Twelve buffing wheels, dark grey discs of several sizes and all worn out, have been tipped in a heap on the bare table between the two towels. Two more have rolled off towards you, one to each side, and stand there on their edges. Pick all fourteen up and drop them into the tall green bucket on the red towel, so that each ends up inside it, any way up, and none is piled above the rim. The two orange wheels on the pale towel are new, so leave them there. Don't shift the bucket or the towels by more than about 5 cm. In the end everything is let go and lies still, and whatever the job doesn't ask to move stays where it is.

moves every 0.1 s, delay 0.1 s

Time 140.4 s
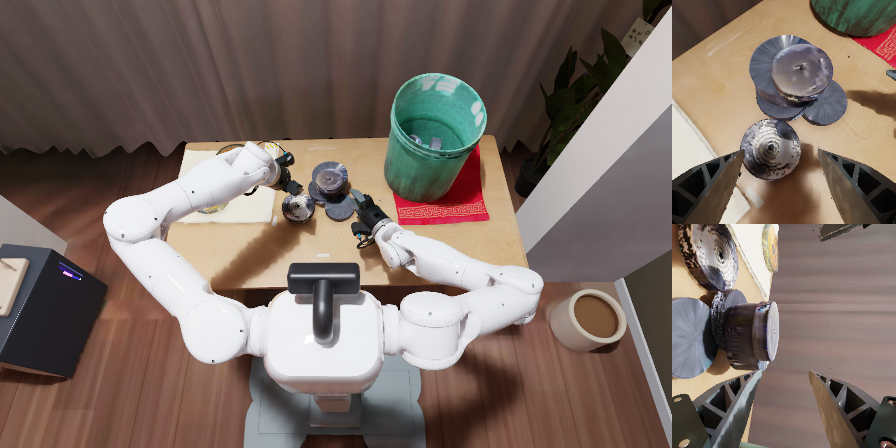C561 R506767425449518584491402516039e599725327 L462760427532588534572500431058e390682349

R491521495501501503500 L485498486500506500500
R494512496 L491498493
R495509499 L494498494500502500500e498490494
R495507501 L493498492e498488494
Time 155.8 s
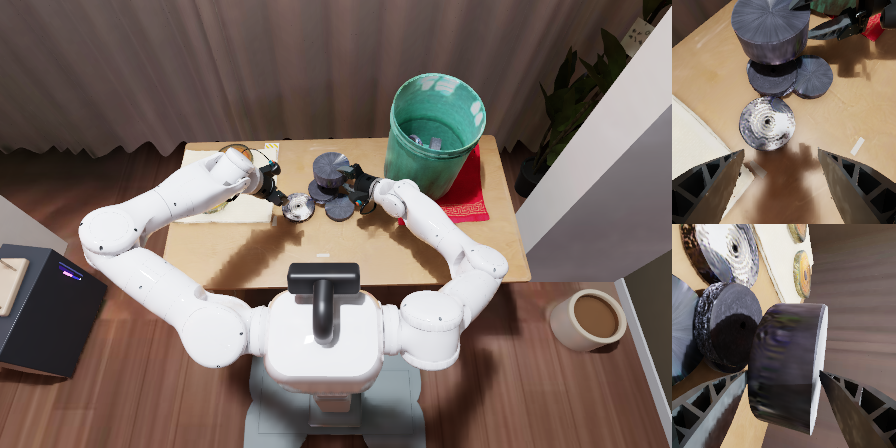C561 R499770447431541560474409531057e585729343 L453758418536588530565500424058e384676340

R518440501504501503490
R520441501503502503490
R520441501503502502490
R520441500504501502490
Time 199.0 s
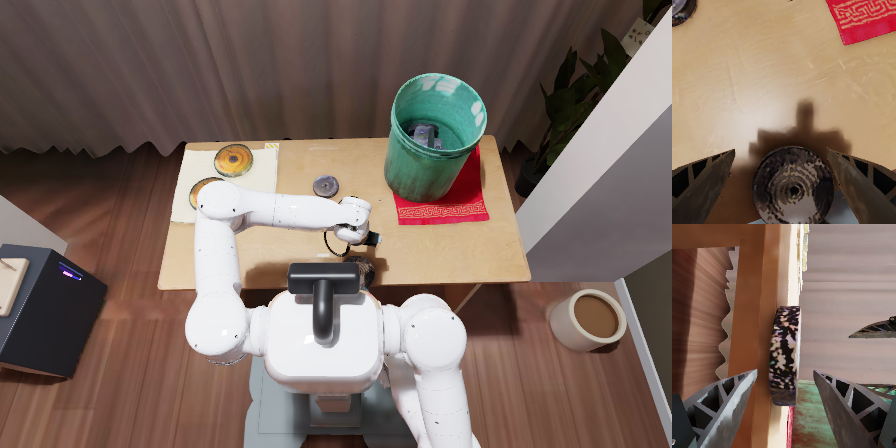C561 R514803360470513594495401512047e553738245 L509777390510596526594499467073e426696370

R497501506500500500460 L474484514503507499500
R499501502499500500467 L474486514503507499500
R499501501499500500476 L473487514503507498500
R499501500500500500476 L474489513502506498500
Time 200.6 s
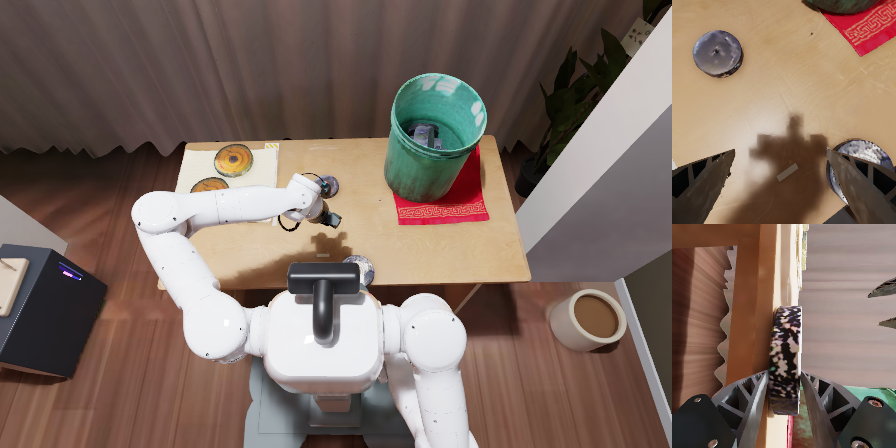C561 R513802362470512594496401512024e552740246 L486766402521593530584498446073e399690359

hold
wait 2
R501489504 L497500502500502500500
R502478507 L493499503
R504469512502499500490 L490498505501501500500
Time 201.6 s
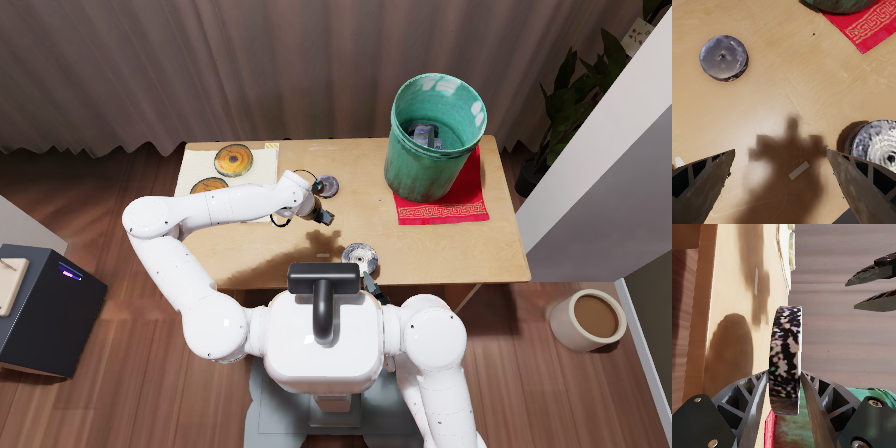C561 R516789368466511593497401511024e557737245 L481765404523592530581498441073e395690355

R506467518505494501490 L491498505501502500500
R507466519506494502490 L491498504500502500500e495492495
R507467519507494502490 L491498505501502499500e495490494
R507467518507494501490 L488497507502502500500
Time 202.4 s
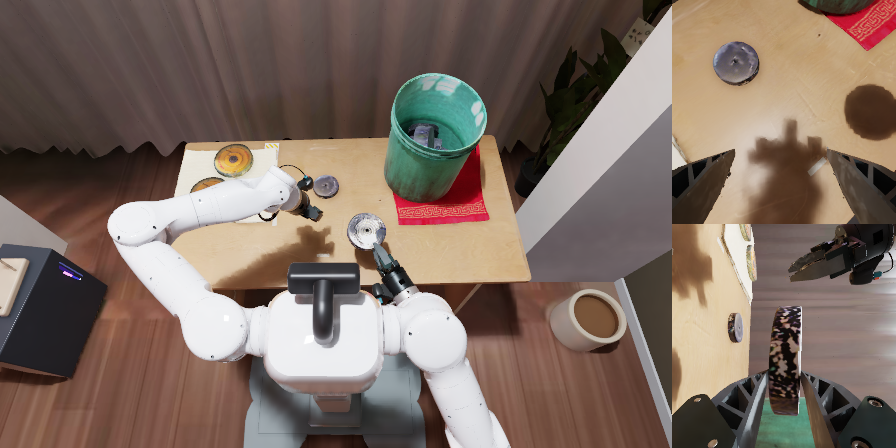C561 R522766381452497588503400498024e570739252 L474764408527591531577499436073e390688350

R507466518506494502490 L491498505e497488495
R507467518505495501490 L489496507502501500500
R507467517505495501490 L490497506502502500500
R507466517505495501490 L489499504501502500500
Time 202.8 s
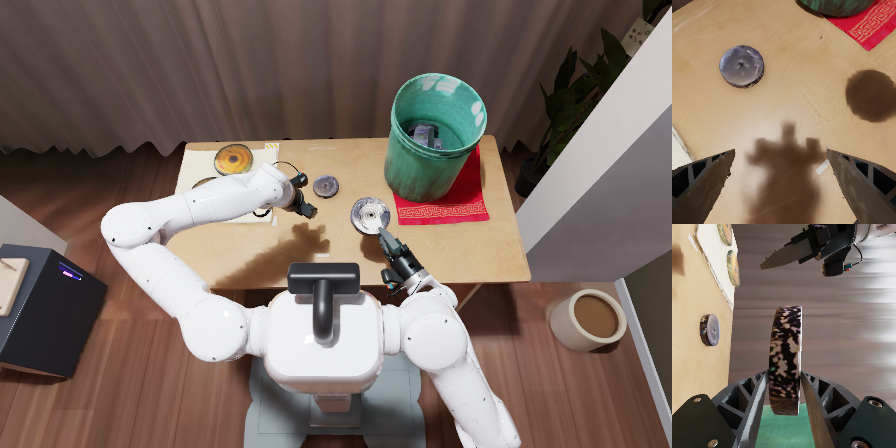C561 R526754388445491583506400493024e576741259 L471762410529591531575499433073e388685348

R507467517505496501490 L490498505501502499500e497490495
R507467517504496500490 L490498506500502499500e498487496
R507467517503496500490 L489496507501502501500
R507466517503497499490 L489497507501502500500
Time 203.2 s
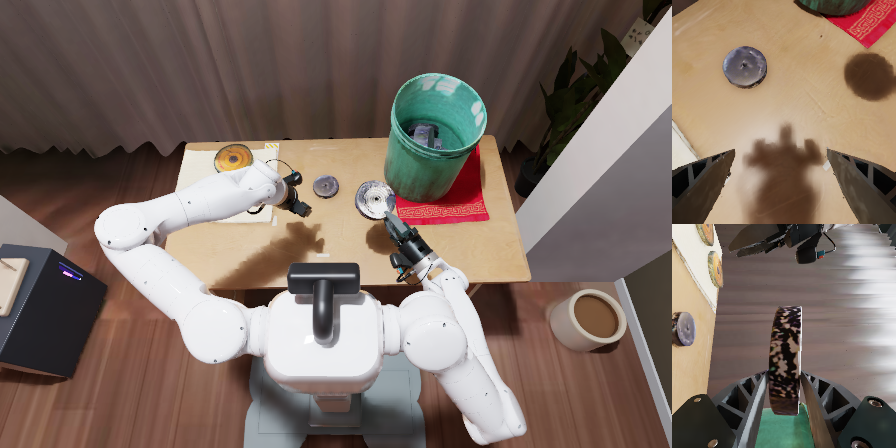C561 R529743395441487580509401491024e581742265 L467762411531590530572499431073e387683346

R507467516503498499490 L490498505
R507467516503498499490 L489498506501501500500
R508468516 L490498505501502500500e499489496
R508468517501499498490 L490498505501502500500e500487496
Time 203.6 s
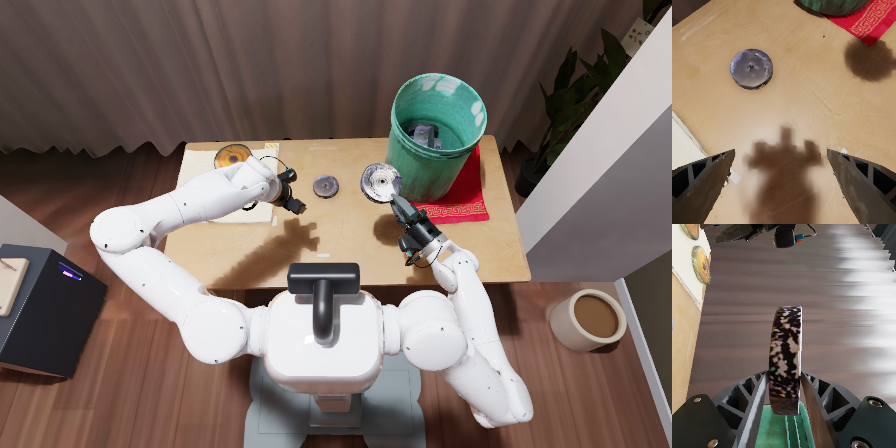C561 R533731401439486578509401489024e586742273 L463761413532590530570499428073e385683344

R509469517500500497490 L489497507502502500500
R509468517500500497490 L490497506501502499500
R509468517500501497490 L489498506501501500500
R511469519499502496490 L490497506501502500500e500491497
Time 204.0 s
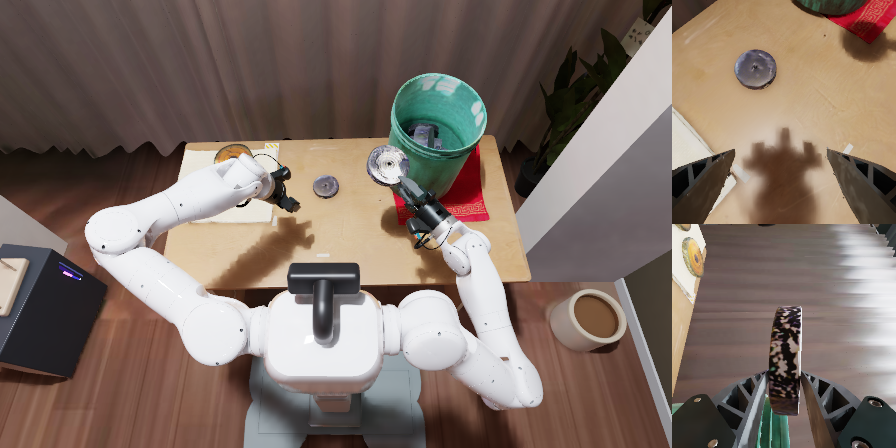C561 R537720408439489578507401492024e592740281 L459760415534589530567499426073e384680342

R511470519499501496490 L491497505e501489497
R512471519499502496490 L489497507502502500500
R513472520498503496490 L491497506
R513472520497503496490 L490498506
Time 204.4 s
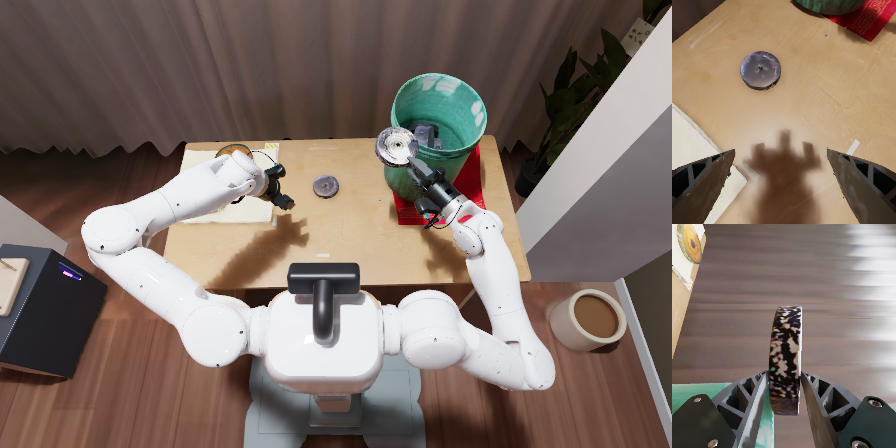C561 R543710416441495581503400496024e599734290 L456759417535589530564500423073e384677341

R514473520497503495490 L490497506501501500500
R515475521497503495490 L494498504
R516477522497503496490 L498499502e503491500
R517480524497503496490 Le504490501
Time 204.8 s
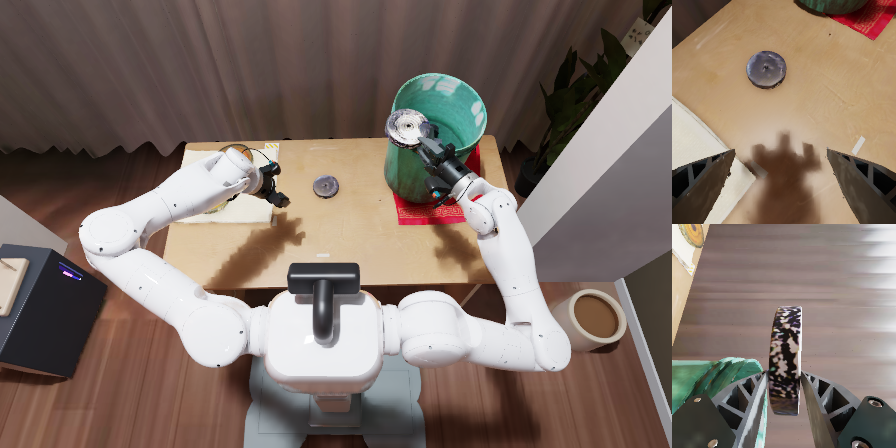C561 R550701426445505583498400504024e606723300 L453759418536588530564500423073e384677340

R518482524497503496490
R519485525496503496490
R520486526496503496490
R513489515499502496490
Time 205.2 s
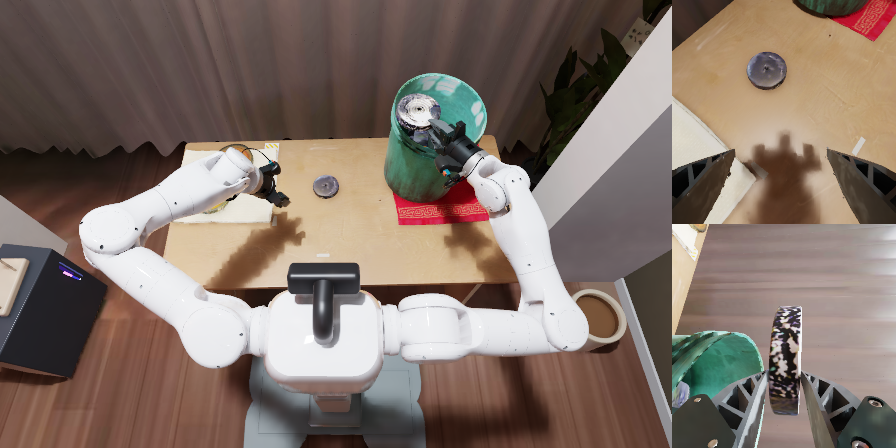C561 R558697436449513585494401512024e609713307 L453758419536588530564501423073e384675341

R511489513500502498490
R512494515499501498490 Le503493501
R512493516499501499490 Le504492501
R506491509
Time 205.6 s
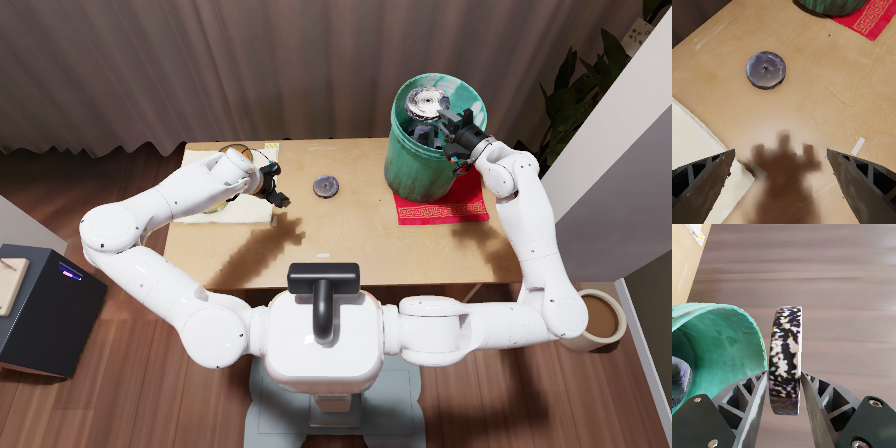C561 R562696441451517585491401514024e609711312 L453759419536588530564500423073e385674341

R504494507
R505498508
R505499508500500499490
R504498507
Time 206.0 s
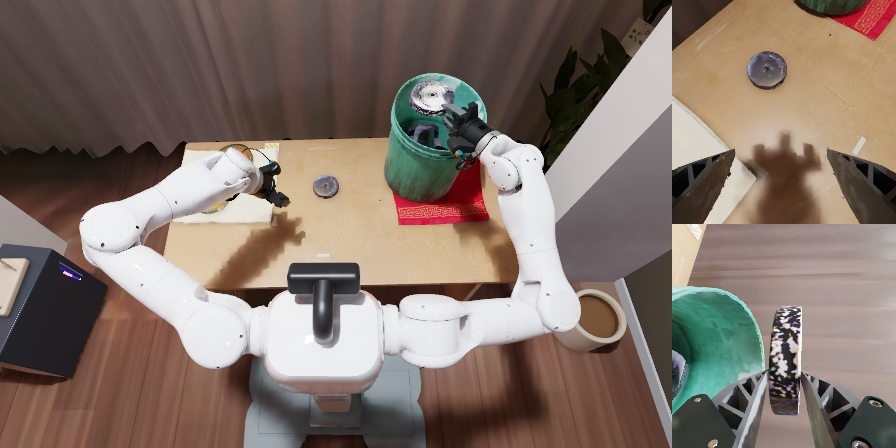C561 R565695444451517585491401515024e608713316 L453758419536588530564501423073e385673341

R504497506
R504498506500501500490
R503498505 Le503494501
R502498505 Le503493501
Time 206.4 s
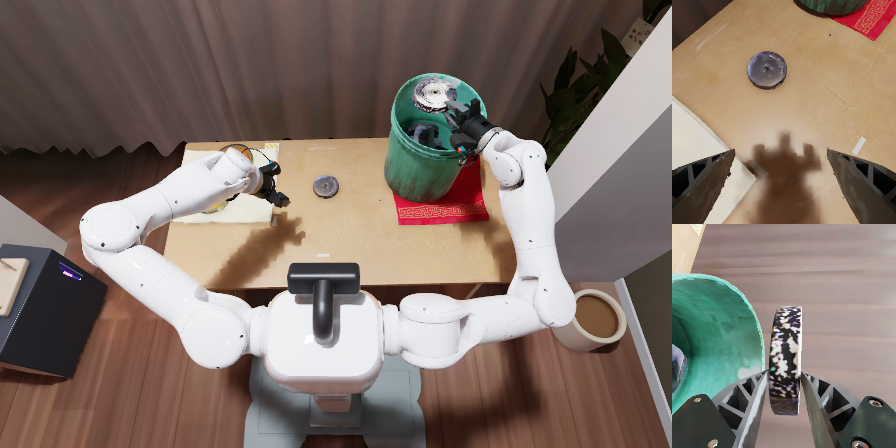C561 R567695447451518586491402515024e607714319 L453758419536588530564500423073e385673341

R501498503500500500526
R500498501500500500526
R499498500500499500521
R499499499500499500505
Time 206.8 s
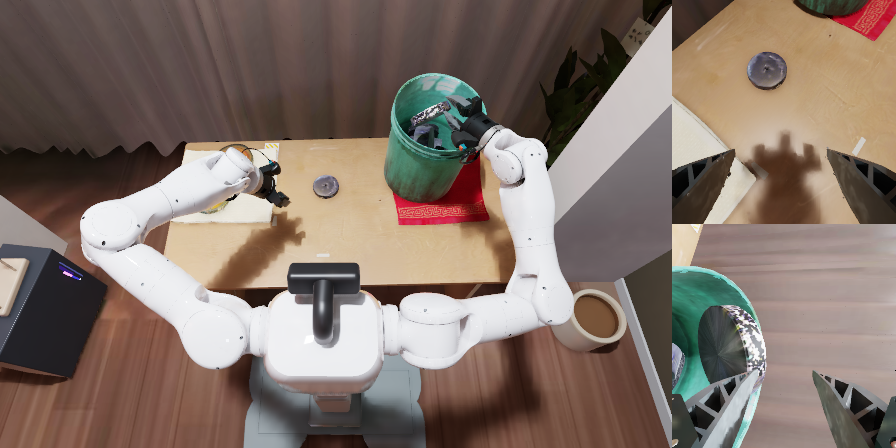C561 R568695448452518586491402515047e606714320 L453758419536588530564501423073e386672341

hold
hold
hold
hold
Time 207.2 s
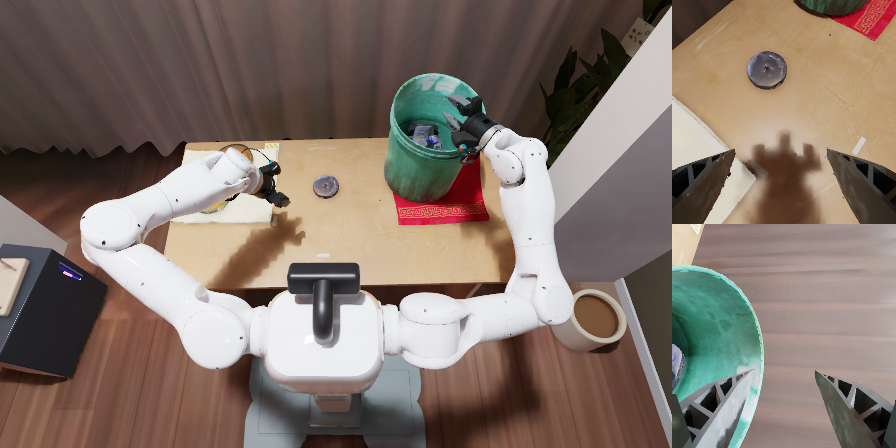C561 R568695448451518585491402515049e606714320 L453758419536588530564501423073e386671341

hold
hold
hold
R487502496497502503460 L501504504500499499460
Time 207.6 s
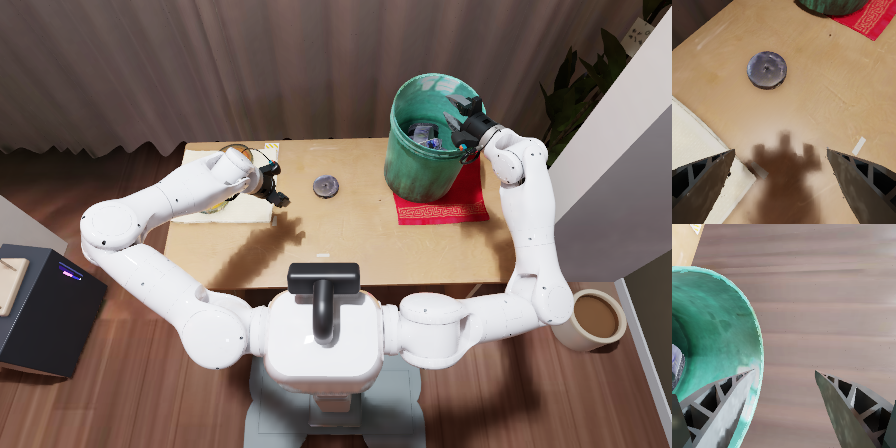C561 R568695448451518585491402515049e606714320 L453758419536588530564501423073e386671341

R474505493494504506460 L503507509500498499460
R467509490492504507464 L503510510501497499460
R467511491492504507482 L504510510501497499461
R467513492492504507500 L504511509500497499474
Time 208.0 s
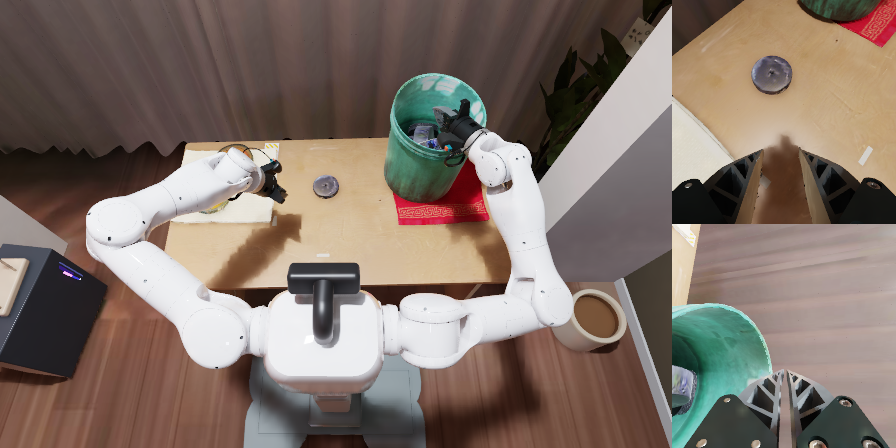C561 R559696445455521587501403524001e606716320 L454761422536587533566500425017e388672343

R466514492492504508500 L504510511501498500493
R467517493492504508500 L504511510501498500500
R468519494492504508500 L504511510501497499500
R469521496492503508500 L504511509501497499500
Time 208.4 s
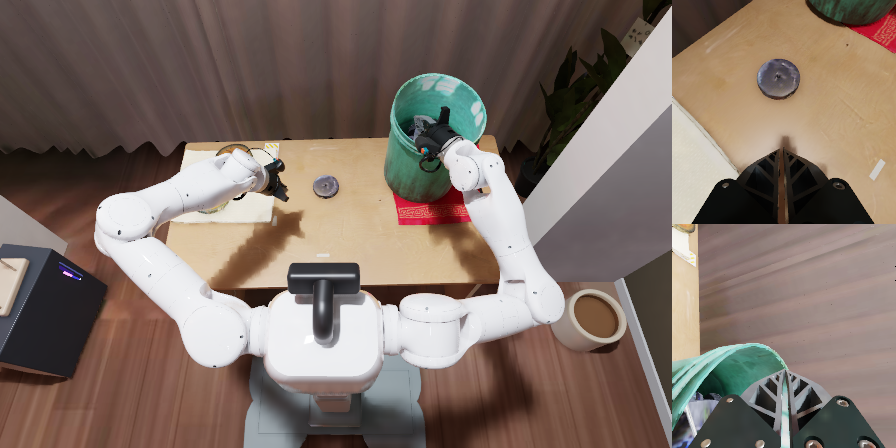C561 R547702443460526588515407534000e603720322 L456765427536586535569501428000e390674347

R470522497492503508500 L504511509501497499500
R472524498492504508500 L505511510
R473524499492504508500 L504511510501498499500
R475525500493505508500 L504511510501497499500
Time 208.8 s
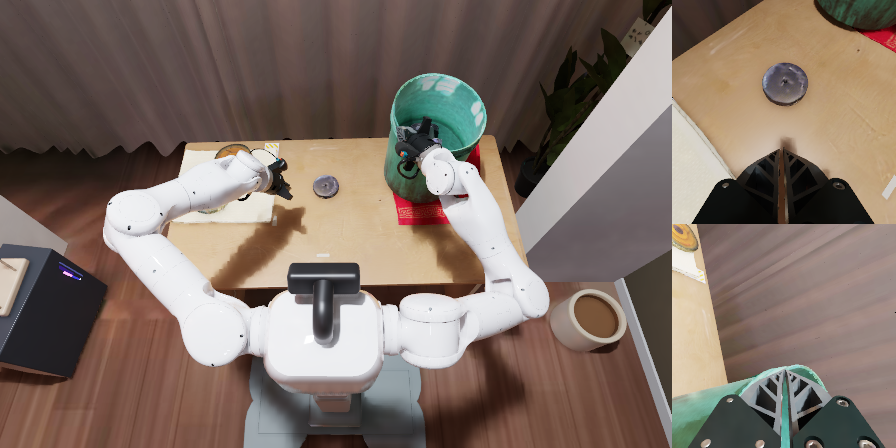C561 R537712442463532587528414543000e599726326 L458768431536585538572501430000e393677350

R476526501493505508500 L504511509500497499500
R477529502492504508500 L505510509501497499500
R479529503493504508500 L504511510501497499500e503512506
R481530504493504508500 L504512509501498499500
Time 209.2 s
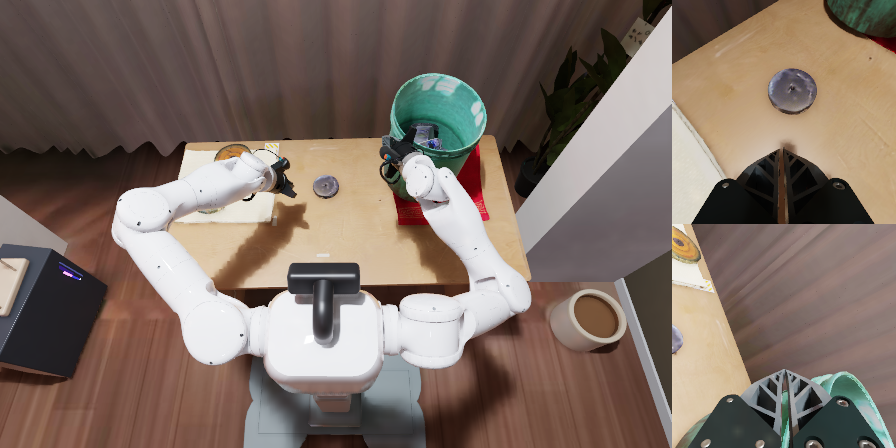C561 R527723443466537586542424549000e591734330 L460773436536584541575501434000e395680354

R482532503492504509500 L504511509501498499500
R483532504492505509500 L504511509501498499500
R483532505492504509500 L504510510501497499500
R483533505492504509500 L504511510501497499500
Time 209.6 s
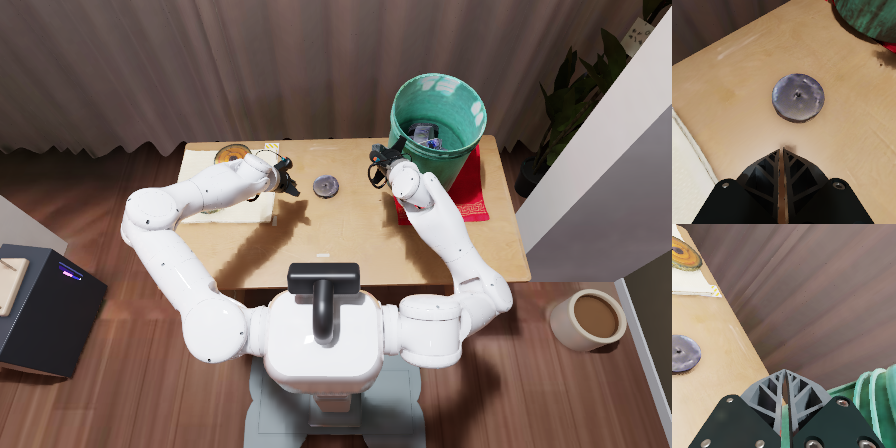C561 R522734445467541585553434553000e585741331 L461776440535583544577501436000e397683356

R485533505492504509500 L505510510501497499500
R484533505492504509500 L504511510
R486533506493504509500 L505510510501498499500
R485533506493504509500 L505510510501497499500
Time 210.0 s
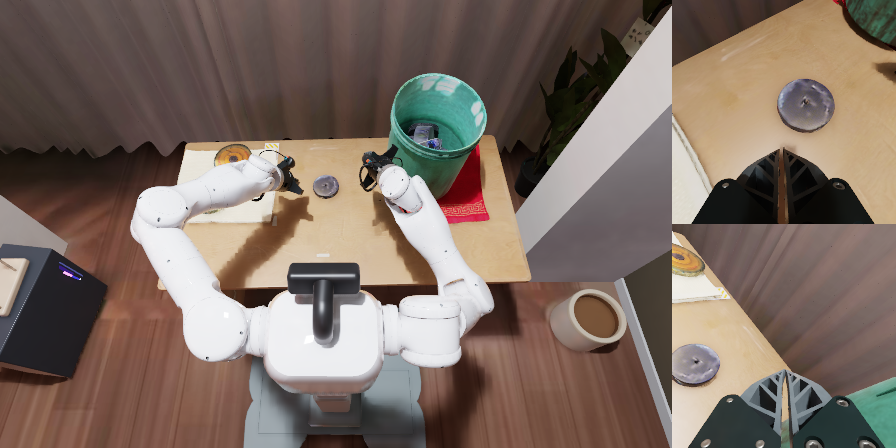C561 R517747448467545583564446555000e576747331 L463780444535581547579501439000e400687359

R486533506492504509500 L505511509501497499500
R486532506492504509500 L505510510
R487532506493504509500 L504511510501498499500
R486532506493503510500 L504510511501497499500
